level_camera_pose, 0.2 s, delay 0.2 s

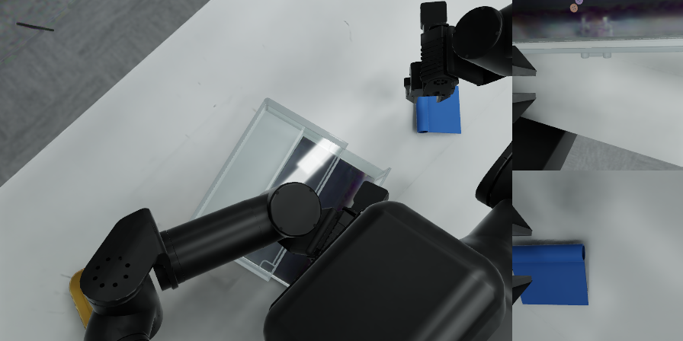R 357 942 314, 25 97 -1, 97 -25 -3, 40. L 180 909 -48, 27 92 -27, 80 -38 -46, 17. Camera 1030, 0 99 16, 100 0 0
R589735328525597499597475497040 L545727238527592473580462454017

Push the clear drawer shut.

R589735329525597499597475496040 L539733243529591471580460456018
